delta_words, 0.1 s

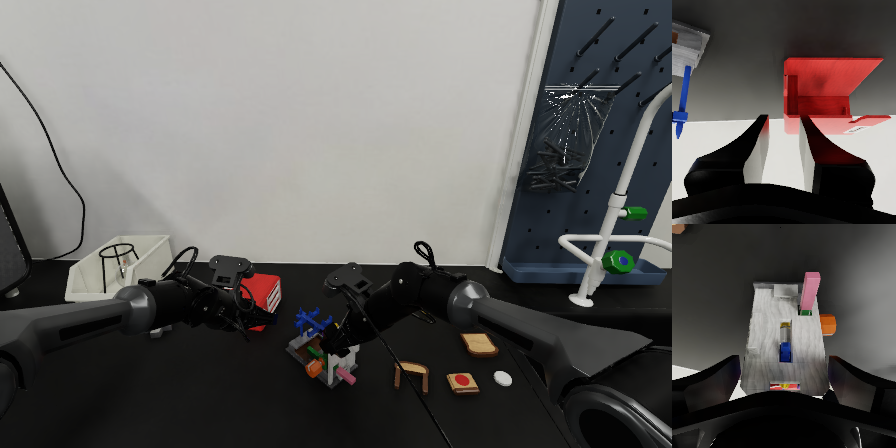R 15 424 475, -46 77 44, -68 1 -73, 85. L -183 428 532, 15 64 75, -98 1 19, 23. Camera 531, 0 39 92, 100 0 0

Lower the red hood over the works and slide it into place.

R up 3 away 1 tipaway 1 open 1 L tipaway 0 open 1
